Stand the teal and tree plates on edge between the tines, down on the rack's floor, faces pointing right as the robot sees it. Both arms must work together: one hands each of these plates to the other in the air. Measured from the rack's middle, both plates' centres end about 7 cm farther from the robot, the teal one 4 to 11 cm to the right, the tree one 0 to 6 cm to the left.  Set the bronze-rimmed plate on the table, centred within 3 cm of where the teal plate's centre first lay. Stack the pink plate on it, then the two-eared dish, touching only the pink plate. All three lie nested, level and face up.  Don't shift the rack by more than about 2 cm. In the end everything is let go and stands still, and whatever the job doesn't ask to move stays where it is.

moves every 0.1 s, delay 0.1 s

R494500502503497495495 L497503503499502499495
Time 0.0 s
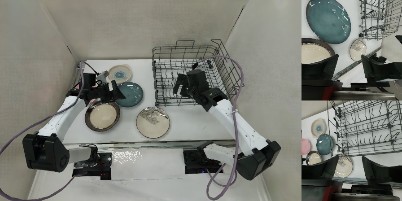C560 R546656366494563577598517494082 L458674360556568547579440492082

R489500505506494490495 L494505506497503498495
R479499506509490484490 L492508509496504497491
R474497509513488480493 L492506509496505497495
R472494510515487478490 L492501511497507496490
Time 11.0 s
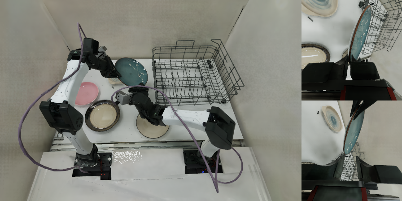C560 R481655366462518591520406527041 L457654385546577544578441521007

L503486515510500498494
L502495513506500499494
L502500510504500499494
L501502507
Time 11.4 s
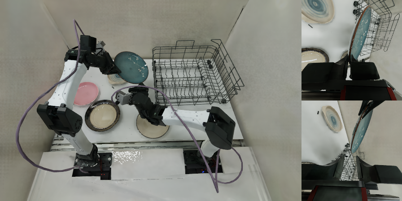C560 R481655366462518591520406527041 L458649388547572551577438516007

L501503504
L501505502
L500507499
L500507499
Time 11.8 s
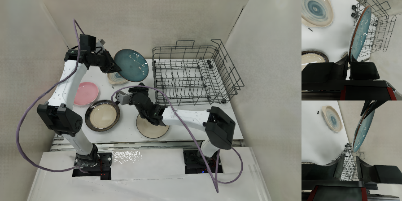C560 R481655366462518591520406527041 L458648390548570553577438514007

L500507498
L500506498
L500505498
L500504499
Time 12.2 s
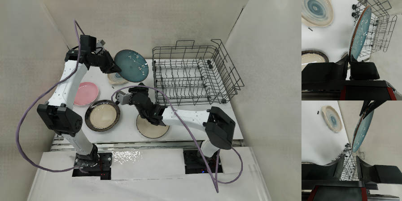C560 R481655366462518591520406527041 L458649390547571552577438515007

L500503499
L500502499
hold
hold
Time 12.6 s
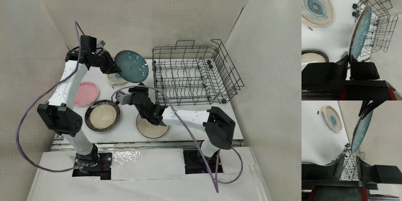C560 R481655366462518591520406527041 L458649390547571552577438515007

hold
R494501510499498504500
R488501519499497508500
R487501518499497508500
R485503522499498508500
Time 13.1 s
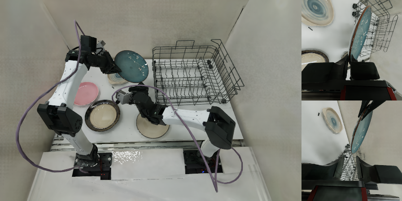C560 R481656369460518590522407528041 L458649390548571552577438515007

R481502521499498507500
R480498522499498507500
R483496519500499506500
R486496516500499505500
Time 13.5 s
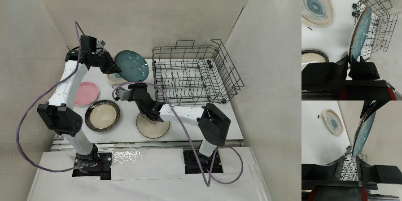C560 R478658374459518589524408530041 L458649389548571552577438515007

R487496514500499504500
R487497514500499504500
R488497514500500503500
R488499514
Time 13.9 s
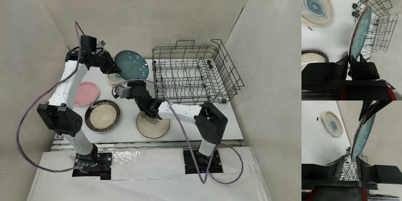C560 R476658376458518589525408530041 L458649389548571552577438515007

R489498512
R491498509
R493498506
R494497505501500503460
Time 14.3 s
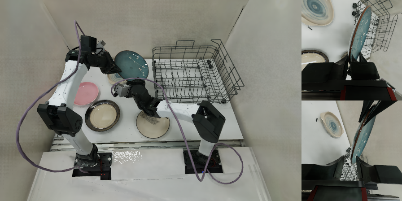C560 R475658378458518589525408530041 L458649389548571551577438515007

R494497505501500503460
R494497505501500503474
R494499504500500502494
R494499504500500502494
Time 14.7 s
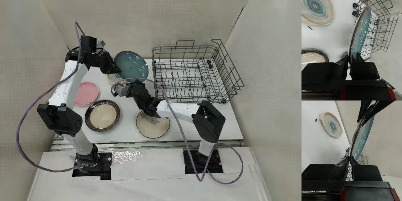C560 R475658378458517589526408530007 L458650389548571551577438515007

R494499504500500502494
R495499504
R496499503 L502499500
R498498502 L504499500
R499498501 L505499499
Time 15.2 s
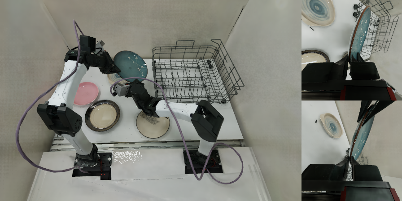C560 R474658379458517589526408530007 L457650390546572552577438516007

R500498501 L505499499
R500498500 L505499499
R500498500 L505499499
R500498500 L504499499
R500498500 L504499499
R500498500 L504499499
R500497500 L504499499
R500497500 L503499498
R499497500 L503498498
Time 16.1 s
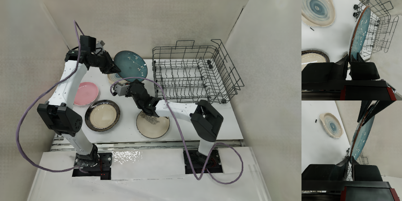C560 R474658379458517589526408530007 L457650390546572552577438515007

R499497500 L503498498
R499497500 L502498498
R499481501504500505494 L500506495496500501494
R498466502507501509494 L498514493493500503494
R499466502507501509494 L498514493493500503494
R498458502509501511494 L493519487489499504524
R497451502511500513494 L489525482486498506524
R497455502510500511494 L483516472485499506521
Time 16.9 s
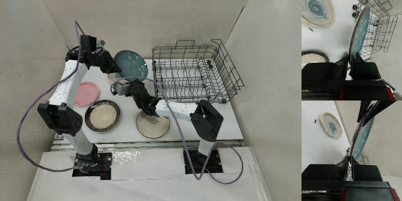C560 R474658379458517589529409530007 L461648389550570550576436513029

R498459501510500509494 L467510467486497508500
R499461501510500508494 L463509473488496509500
R500461501510500508494 L459512473489498508500
R500461501510501507494 L456517474490500506500
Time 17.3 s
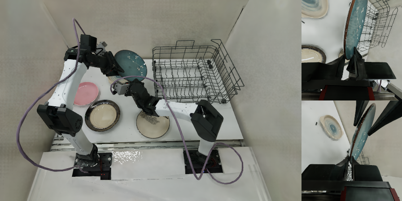C560 R473657379458517589530410531007 L461647383554572544574435515030

R500461501510501507494 L455523472490502505500
R501461502510501507494 L455527471489503504500
R501461502510501507494 L461539468488506504500
R501462502510501507494 L466548466487508504500
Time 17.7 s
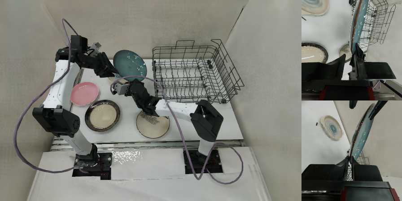C560 R473657379457516589530410531007 L454647379560569541571431513030

R513459505507500512494 L472556465486509504500
R525458508502499517494 L477557464486509504500
R538459511498498520494 L481552466488508505500
R547460511496497522494 L484547468490507506500
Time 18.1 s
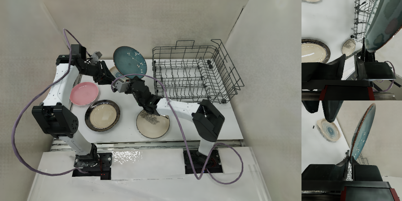C560 R477648383456510589538412528007 L454659372566570527570429511030

R548470508494496521494 L484542471492506506500
R543486505491495517494 L486541472493506506500
R537500504488493514494 L487542472492506507500
R533509503486491512494 L488543472492505507500
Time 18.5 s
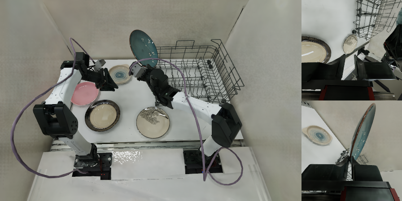C560 R495633390459502591557422527007 L455666367570569521569428508030

R533510503485491511494 L489542472492505507500
R534505502486491512494 L492542471491506507500
R534498501488491513494 L492541471492506507500
R521497497491492511494 L490534475492504507500
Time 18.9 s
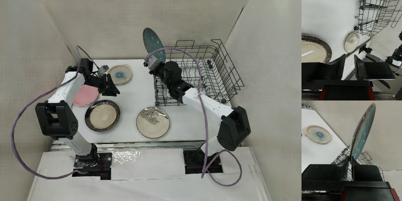C560 R508634395457509590564433537007 L458674363572568515568427506030

R521495497491492511494 L490536474492504507500
R522494499491492512494 L490537474492504507500
R527491501490491513494 L492542470491505507500
R534487505490493514494 L493543468490505508500
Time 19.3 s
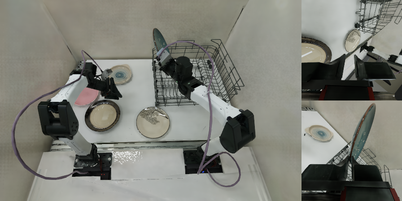C560 R518636398453515587568443546007 L461679360573567510567426504030

R537482507491495515494 L494542469490505508500
R534479507492494515494 L494541470490505508500
R517482500495493512494 L490535474491504508500
R514488500493492512494 L490535475491504507500
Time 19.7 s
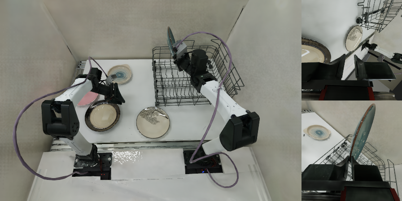C560 R535632404456517588576455547007 L465685356574567505567426502030

R517495502491493511494 L490537475491503507500
R524500505488493512494 L493541472491504507500
R521502507490495510494 L491539473490503507500
R525508509488496511494 L492538475491503507500
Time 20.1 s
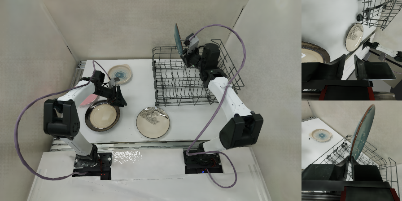C560 R545628407454518587579465550007 L468689353575566502566425499030

R524513509486495511494 L492538476491503507500
R525513509485494513494 L494542474490504507500
R518511506487494511494 L492539474489503508500
R521510506487495512494 L491540475489502508500
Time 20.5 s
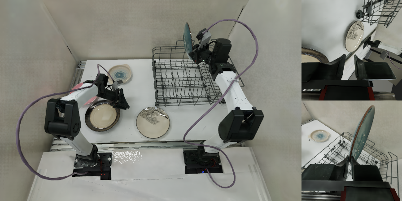C560 R557630412455523586583477550007 L472693351576565499564424495030

R522510506486495513494 L491539475490502508500
R526510508486495514494 L492541474490502508500
R519514505487495513494 L491539475489502508500
R522518504485495513494 L490538477489501508500
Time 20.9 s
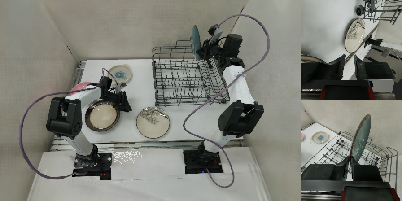C560 R569630416455526585587489549007 L476697348577564496563423492030

R518517503485495514494 L489536479490501508500
R515514503486494514494 L489535478490500508500
R511514501487493514494 L488534478489500509500
R507515497488493512494 L486532479489499509500
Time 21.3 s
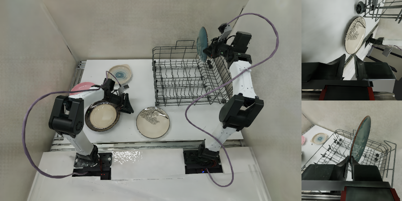C560 R579632420456530584588500547007 L479699347578562494561422490030

R503514496489493511494 L485531480489499509500
R499514495490493511494 L484530480490499509500
R496513495491493511494 L484530479490499509500
R495512495492493510494 L484530479490499510500
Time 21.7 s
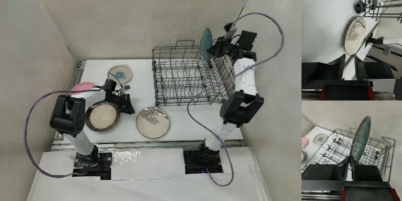C560 R584633422455532583589506546007 L480700347579561494560421488030

R496512495492494510494 L483530479489499510500
R496512495492494509494 L483530480489499510500
R497512496492494509494 L483530480489499510500
R495512495493493509494 L482530480489498510500
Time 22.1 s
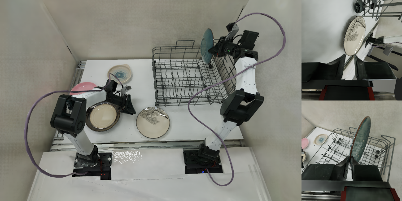C560 R587634423455533583589508545007 L481701347579561493560421487030

R492512494493493509494 L482528480489498510500
R489512492493493509494 L480528480489498510500
R487510492494493508494 L480528480489498511500
R487509492495493508494 L480528480489498511500
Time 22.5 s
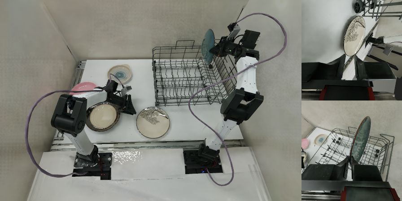C560 R588635423455534583589510544007 L482701347579560493559420487030

R487509493495493508494 L479528480489498511500
R488508493495493507494 L480526482490498511500
R490509494496494506494 L483519488493498510500
R493507496497496504494 L487511495497499508500
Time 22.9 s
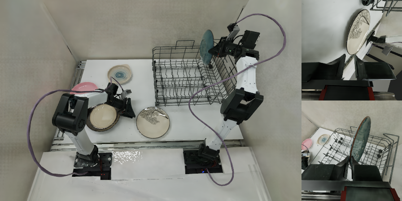C560 R586636422451534580587516547007 L479707341576563488563423495030

R496503497498497502494 L491506499499499505500
R498501498 L495503500
hold
hold
